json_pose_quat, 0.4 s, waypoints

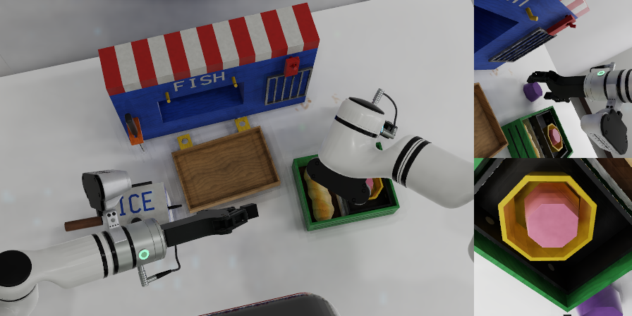R 464 -234 38, 37 -34 -87, 69 72 1, 61. L 308 9 174, 16 -94 -31, -38 -34 86, 0. Camera 99 70 1032, 32 -6 -95, -19 -98 0
{"right": {"position": [0.464, -0.234, 0.038], "rotation": [0.241, 0.359, 0.897, -0.093], "gripper": 0.061}, "left": {"position": [0.308, 0.009, 0.174], "rotation": [0.561, 0.800, -0.113, 0.179], "gripper": 0.000}}

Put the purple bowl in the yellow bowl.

{"right": {"position": [0.466, -0.237, 0.020], "rotation": [0.239, 0.357, 0.898, -0.093], "gripper": 0.034}}
